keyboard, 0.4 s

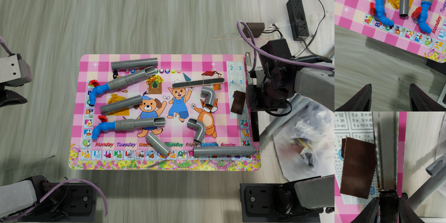R 267 678 209, -1 100 1, 100 1 -1, 20. L -342 513 191, 33 94 11, 34 -1 -94, 40. Camera 715, 0 96 27, 100 0 0

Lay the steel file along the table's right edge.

R> d1 f11 s4 k1 x6
